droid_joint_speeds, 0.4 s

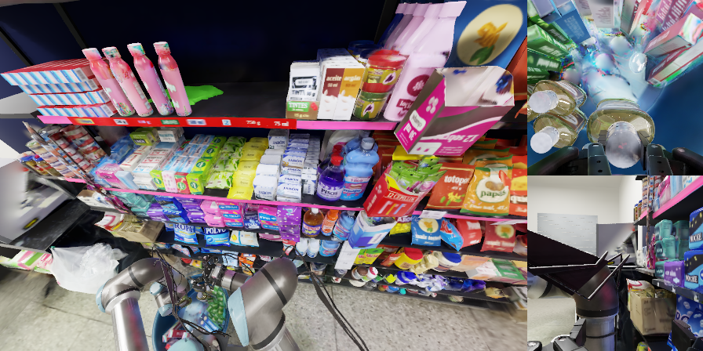R joints 136 -29 99 -250 -54 -180, 291 433 897, 14 99 0, 99 -14 0, 87. L joints 141 4 87 -180 -90 13, 224 774 275, 0 0 -100, -62 79 0, 34. Camera 80 -16 1773, 69 16 -70, 15 -99 -8

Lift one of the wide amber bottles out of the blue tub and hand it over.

[0.00, 0.00, 0.00, 0.00, 0.00, 0.00, 0.00, 0.00, -0.14, 0.15, 0.00, 0.00, 0.00, 1.00]
